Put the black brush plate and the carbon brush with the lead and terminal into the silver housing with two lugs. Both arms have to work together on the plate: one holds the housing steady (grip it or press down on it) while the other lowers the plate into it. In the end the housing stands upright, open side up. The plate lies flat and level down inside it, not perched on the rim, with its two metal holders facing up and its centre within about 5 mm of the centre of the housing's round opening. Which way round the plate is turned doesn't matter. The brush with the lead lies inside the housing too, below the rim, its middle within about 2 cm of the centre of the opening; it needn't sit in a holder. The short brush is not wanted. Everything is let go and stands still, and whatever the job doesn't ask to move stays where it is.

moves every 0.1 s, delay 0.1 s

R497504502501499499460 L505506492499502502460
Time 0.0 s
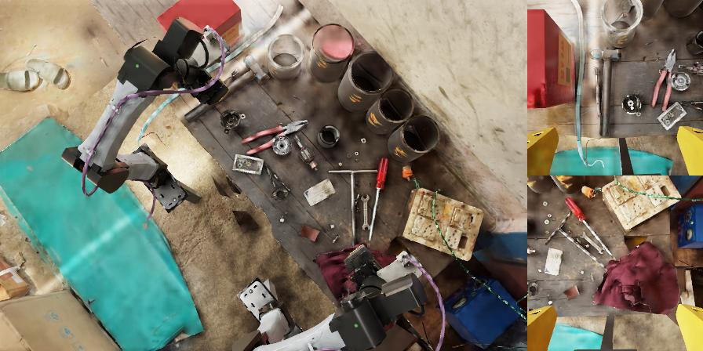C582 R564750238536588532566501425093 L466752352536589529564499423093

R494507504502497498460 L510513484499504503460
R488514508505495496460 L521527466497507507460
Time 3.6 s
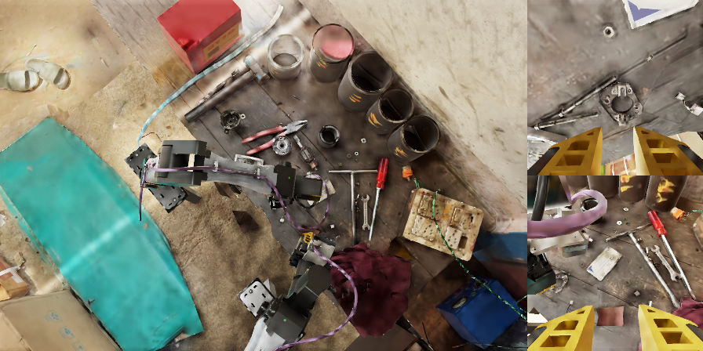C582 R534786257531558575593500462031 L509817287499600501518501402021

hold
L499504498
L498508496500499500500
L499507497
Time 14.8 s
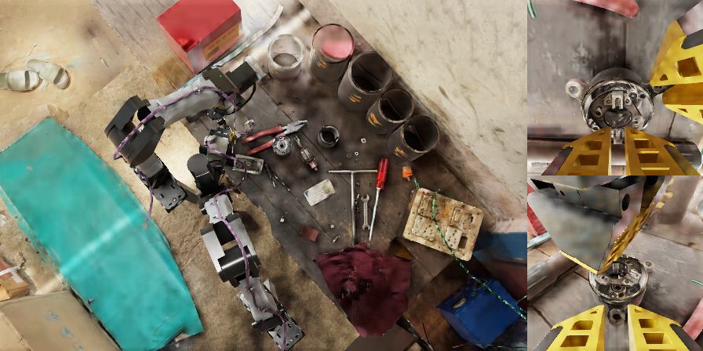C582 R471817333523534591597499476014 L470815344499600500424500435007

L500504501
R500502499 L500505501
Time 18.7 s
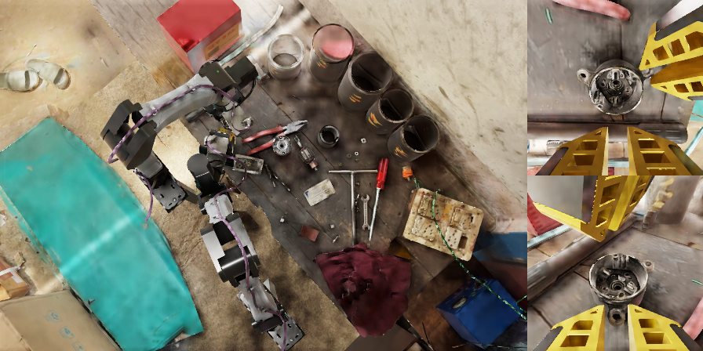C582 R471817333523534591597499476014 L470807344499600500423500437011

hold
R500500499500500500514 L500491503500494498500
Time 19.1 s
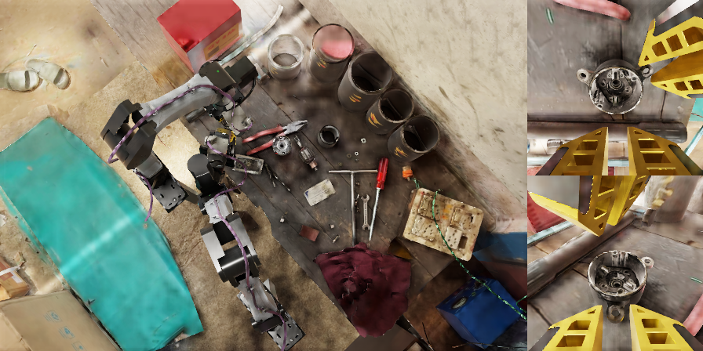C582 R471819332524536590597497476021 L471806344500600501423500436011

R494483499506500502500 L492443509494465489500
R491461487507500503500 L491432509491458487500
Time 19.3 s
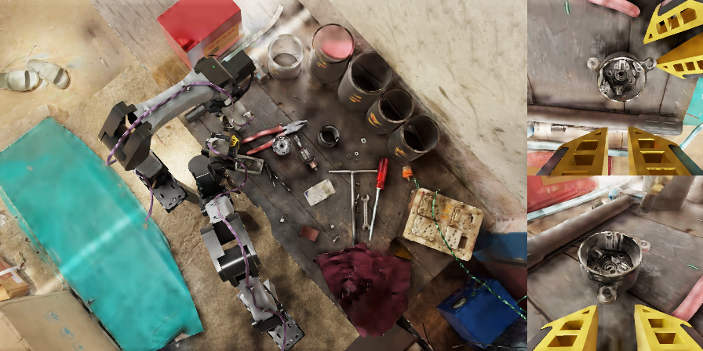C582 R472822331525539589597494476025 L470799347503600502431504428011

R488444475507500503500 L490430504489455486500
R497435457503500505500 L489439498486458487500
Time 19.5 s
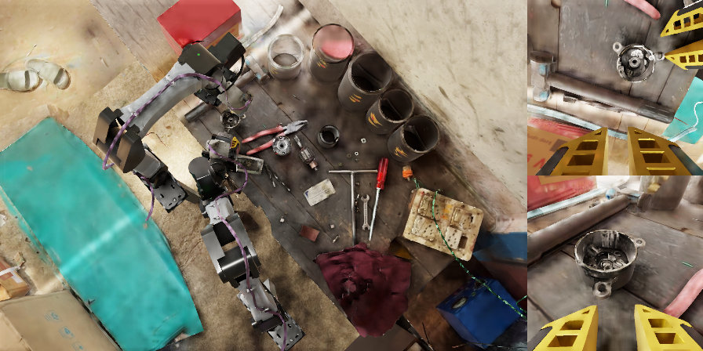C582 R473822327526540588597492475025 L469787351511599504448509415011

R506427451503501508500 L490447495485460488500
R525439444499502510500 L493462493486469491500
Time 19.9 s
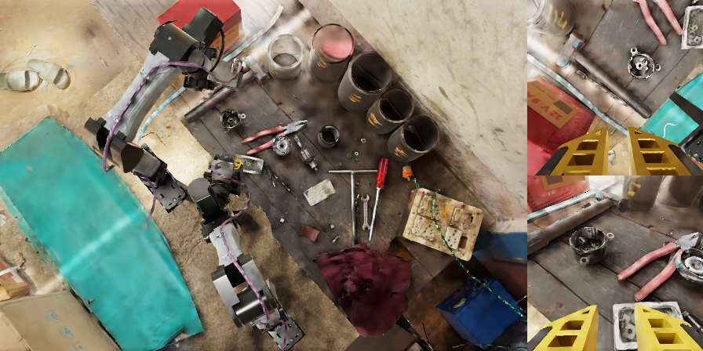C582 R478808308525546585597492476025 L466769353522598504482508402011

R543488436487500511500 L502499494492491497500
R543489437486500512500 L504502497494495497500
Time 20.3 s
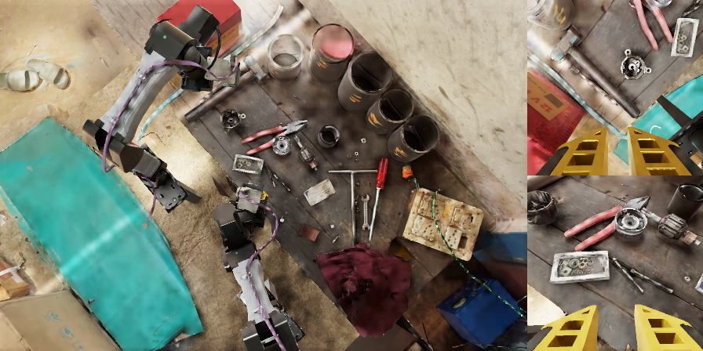C582 R496806286526561575596493472025 L464767351522598500489503401011

R538495432484497511500 L506502501497497497500
R528511446486495509500 L505502501498498497500
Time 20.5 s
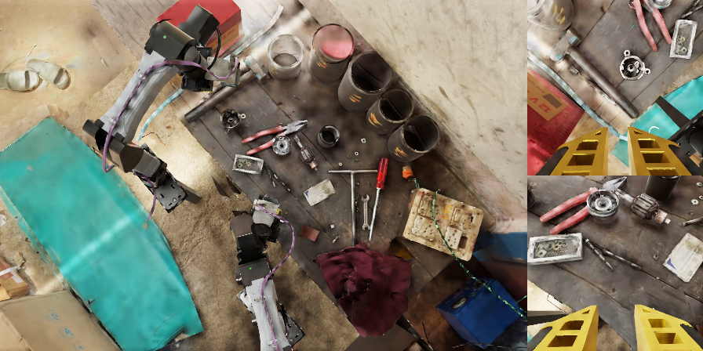C582 R505804275526568569595496469025 L465767351523597500490502401011

R519525459488493508500 L504502502498499498500
R503533482492490506500 L503502503
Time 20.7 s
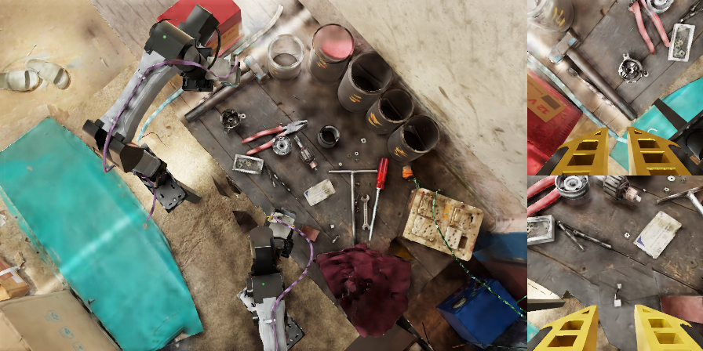C582 R512807265525574563594496466025 L465767351524597499491501400011

R495527502499490505500 L503503503
R490511517507491504500 L502502503
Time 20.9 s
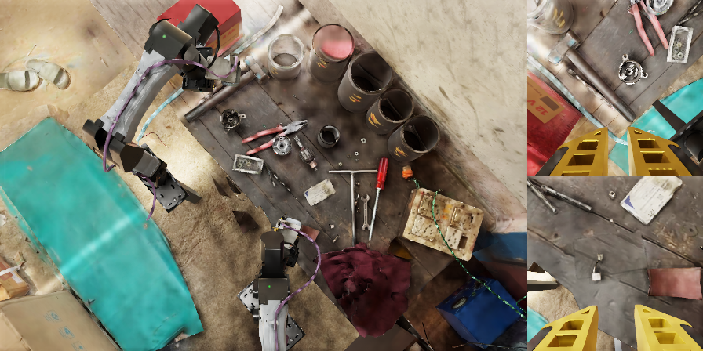C582 R515816258523582553594494467025 L465767351525597498492500400011

R491495528513493503500 L501501502
R492482532517494502500 L501501502
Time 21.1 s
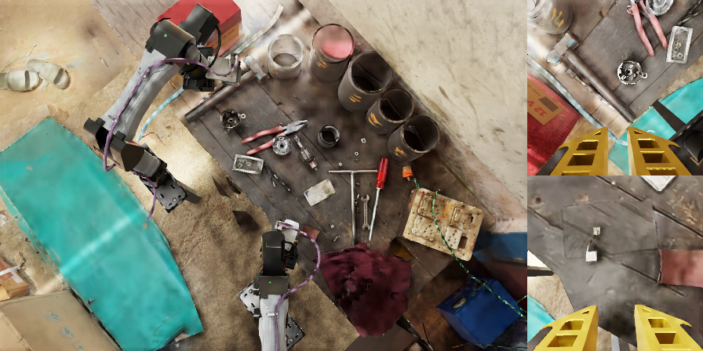C582 R514823256521585548595494470025 L466767351524597497492499400011

R494477532517495502500 L501500502
R494478528516496502500
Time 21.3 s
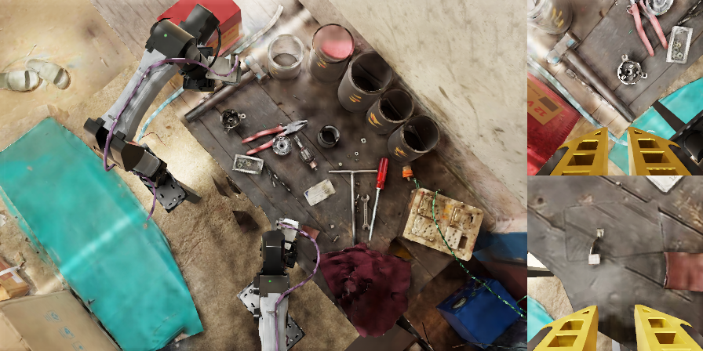C582 R514823257520584550596494471025 L466768351524597497492499400011

R494479525514496502500
R494480523513496502500
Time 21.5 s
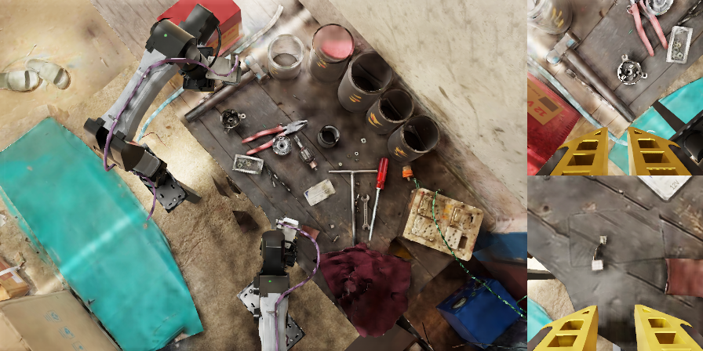C582 R514823258520583552596495472025 L466768351524597497492499400011

R495480522512497502500
R495481521512497502500
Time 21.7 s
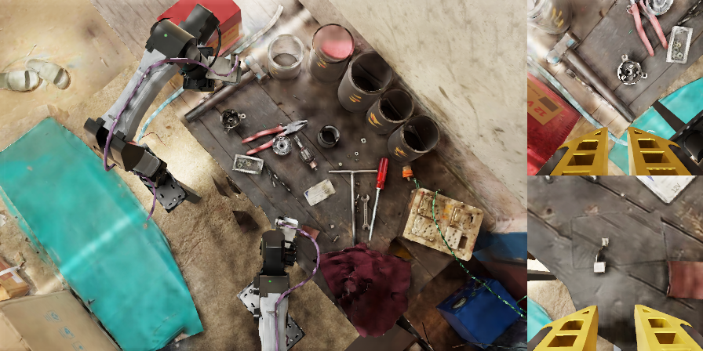C582 R513822259519583553596496472025 L466768351524597497492499400011

R497483518510498501500
R498485514508499501500
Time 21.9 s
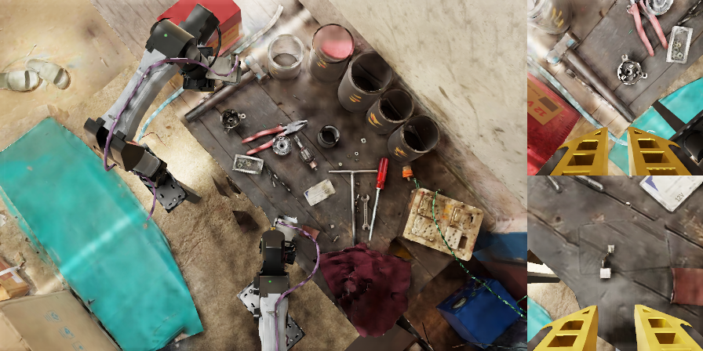C582 R513821261517581556596498473025 L466768351524597497492499400011

R499489510505499500500
R500492506503500500500
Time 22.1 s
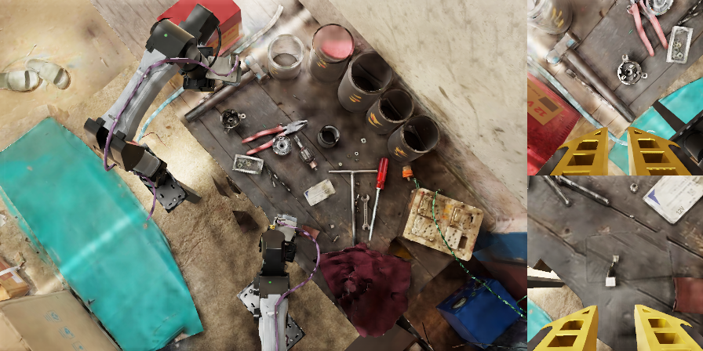C582 R512820262516579559597499474025 L466768351524597497492499400011

R500494505
R501495503
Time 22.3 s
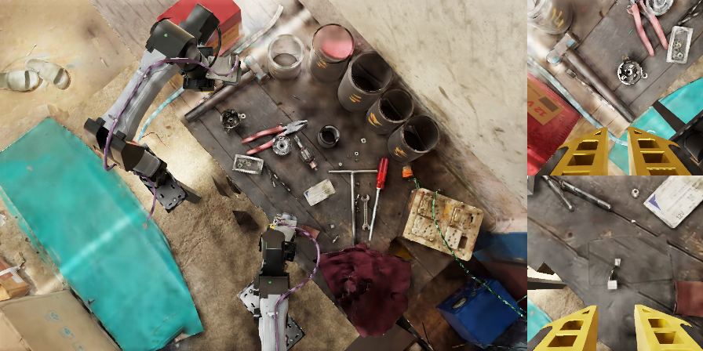C582 R512819263516578560597500474025 L466768351524597497492499400011

R501498502
hold
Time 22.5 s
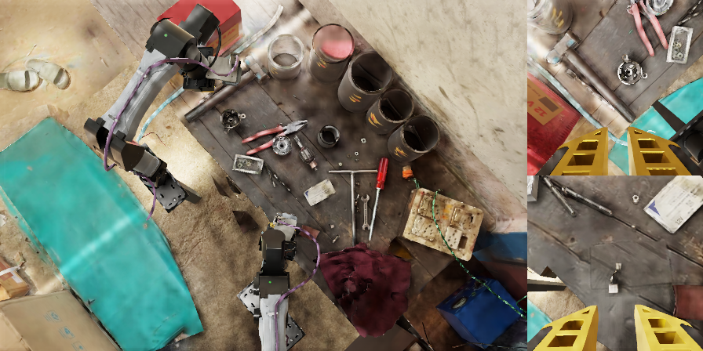C582 R512818264516578561597500474025 L466768351524597497492499400011

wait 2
R501504504500501500492
R501508508500501500492
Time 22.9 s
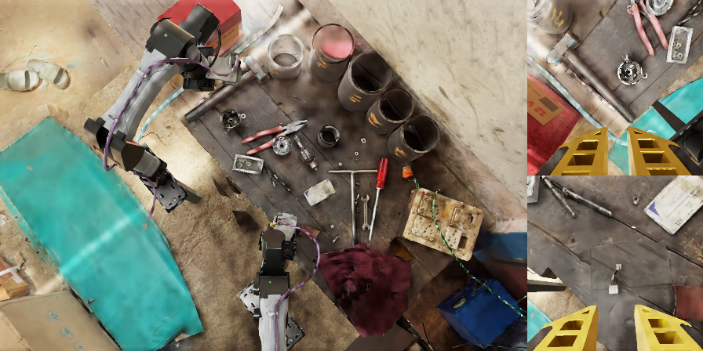C582 R512818264516577561597500474023 L466768351524597497492499400011

R501508507499501500495
R501508508
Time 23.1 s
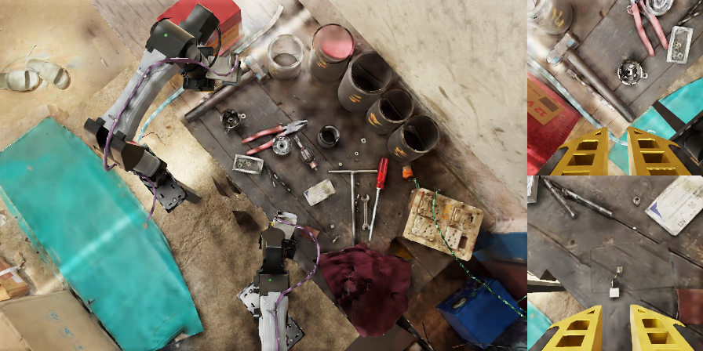C582 R512819265516578561597500474018 L466768351525597497492499400011

R502506509
R502507509
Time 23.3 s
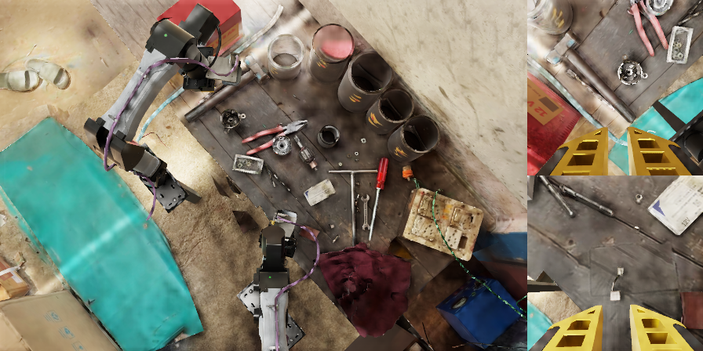C582 R512820266516578560597500474017 L466768351525597497492499400011

R502508508
R502508507
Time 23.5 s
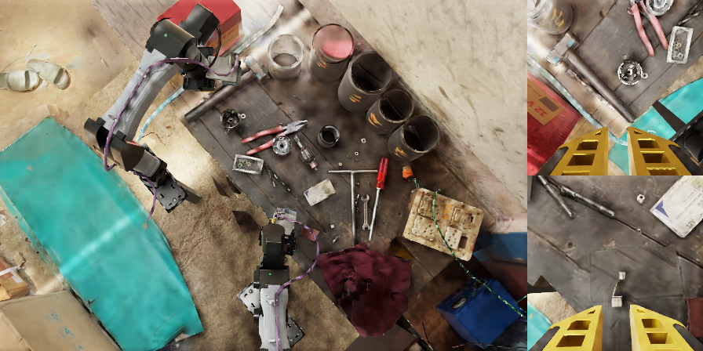C582 R512821267516578560597500474017 L466768351525597497492499400011

R502506504
R502507503
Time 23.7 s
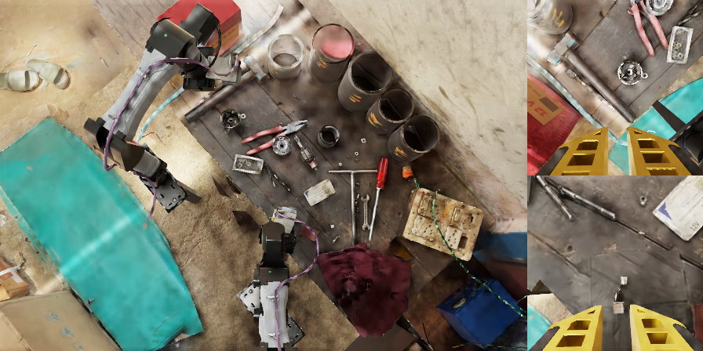C582 R512822268516578560597500474017 L466768351525597497492500400011

R503508501
R503509499
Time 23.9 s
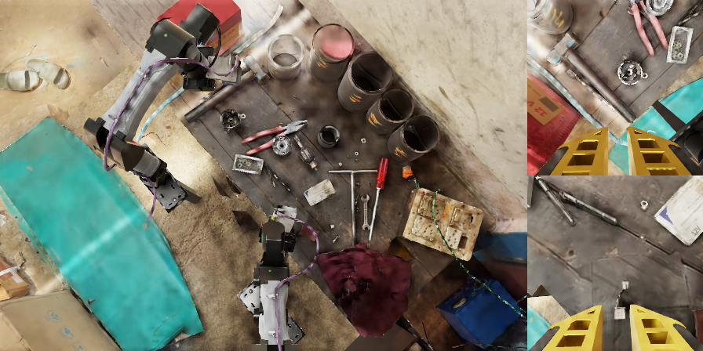C582 R512822269516577562597500474017 L466768351525597497492500400011

R502508497
R501507496
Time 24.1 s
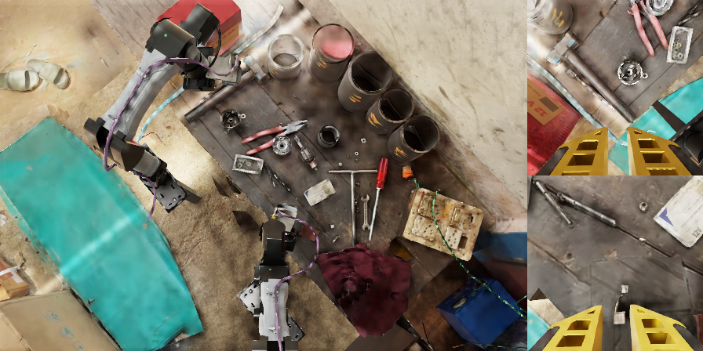C582 R512822270517577562597500474017 L466768351525597497492500400011

R501508495
R501509494
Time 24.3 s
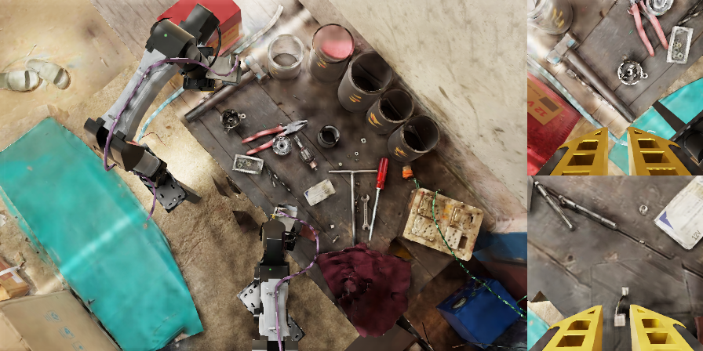C582 R512822270517576562597500474017 L466768351525597497492500400011

R501509494
R501508494
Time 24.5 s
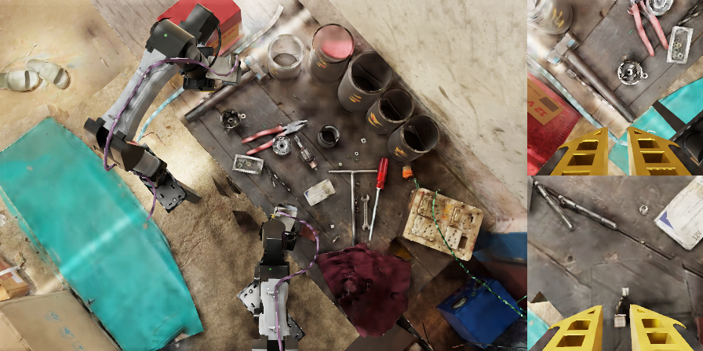C582 R512822270517577562597500474017 L466768351525597497492500400011

R501507494
R501506495
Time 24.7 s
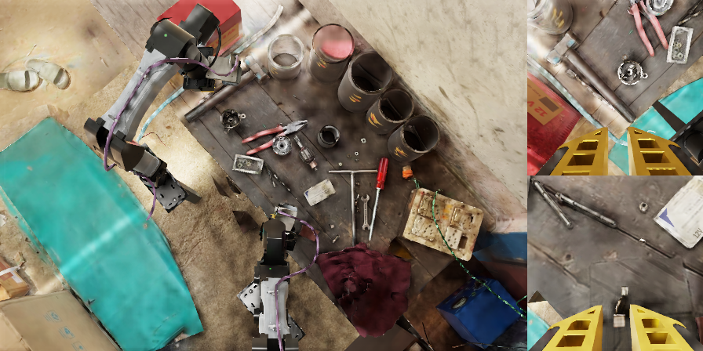C582 R513823270517577562596500474017 L466768351525597497492500400011

R500505495
R500504496
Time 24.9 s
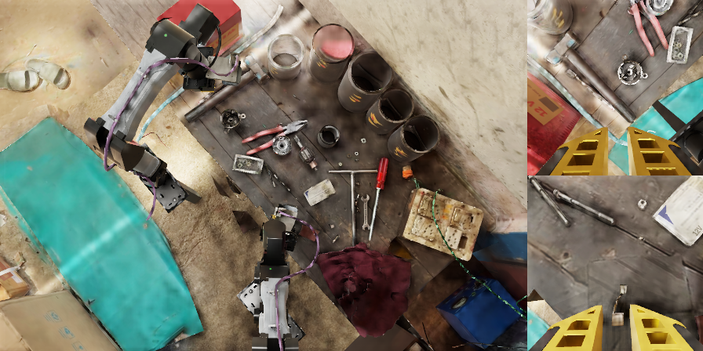C582 R513824270517577561596500473017 L466768351525597497492500400011

R499502498
hold
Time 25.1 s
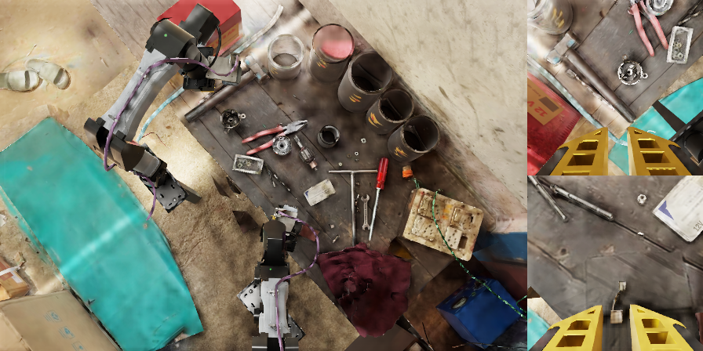C582 R513824269517578561596500473017 L466768351525597497492500400011

hold
hold
R500500500500500500483
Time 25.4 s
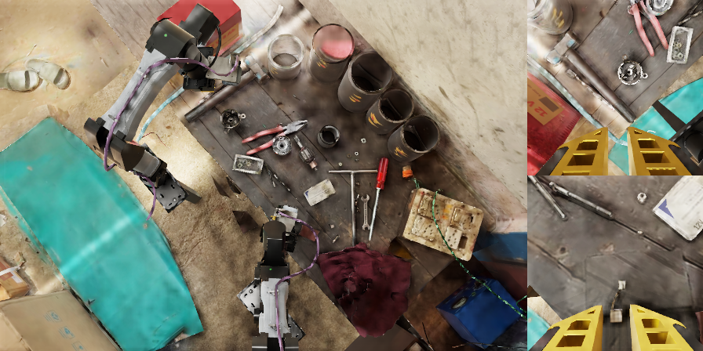C582 R513824269517578560596500473017 L466768351525597497492500400011

R500500500500500500483
R500500500500500500493
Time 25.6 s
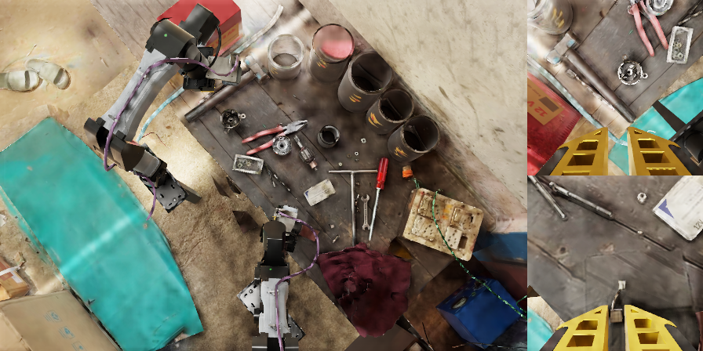C582 R513824269517578560596500473009 L466768351525597498492500400011

R500500500500500500493
R500500500500500500493
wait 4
R499492499
R499484498
R499465495
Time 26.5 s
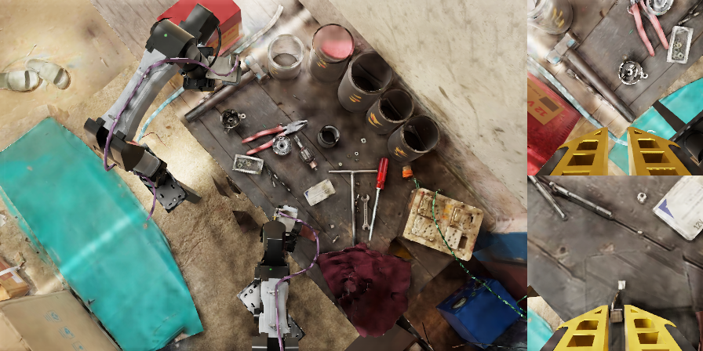C582 R513824269517578560596500473008 L466768351524597498492500400011

R499448494
R491442508
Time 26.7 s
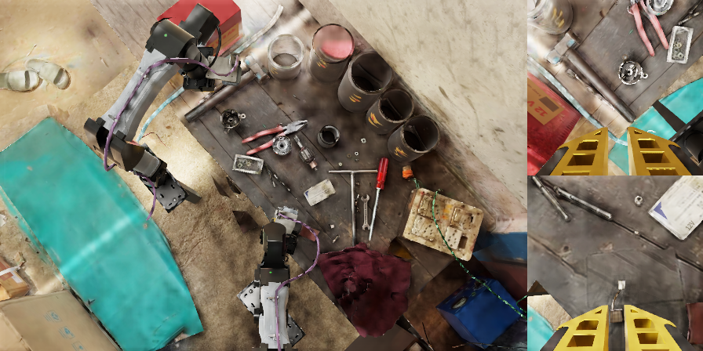C582 R513819268517577561596500473008 L466768351524597498492500400011

R482449517497501500493
R471475534493501500493
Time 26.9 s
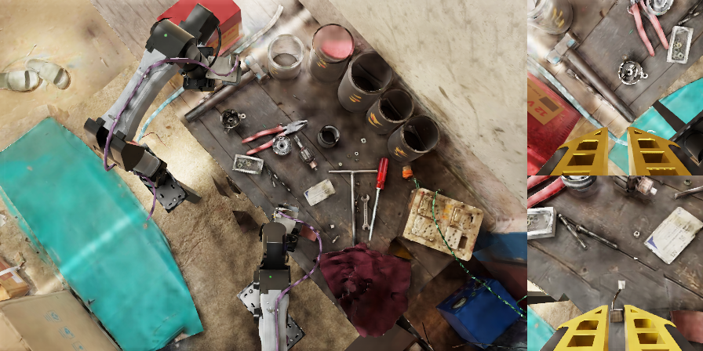C582 R511808272516574565597502475008 L466768351524597498492500400011

R467492548493504499493
R467499561496506499493
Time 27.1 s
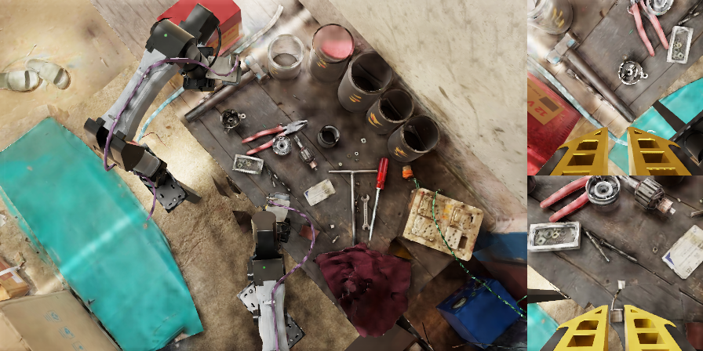C582 R505805278513577563598501478008 L466768351524597498492500400011

R466495569500507499493
R466486576505507499493
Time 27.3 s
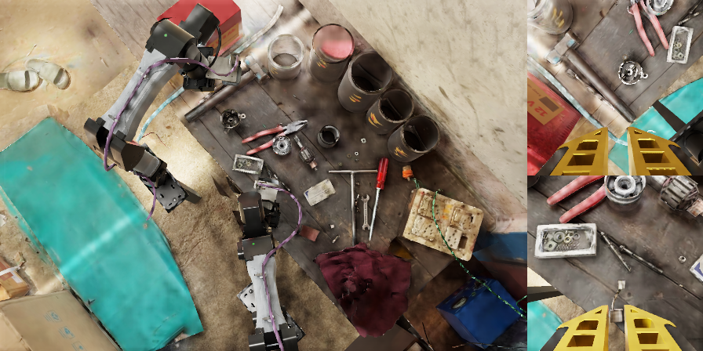C582 R498808287513581558598499479008 L466768351524597498492500400011

R464484579506507499493
R463486578505506499493
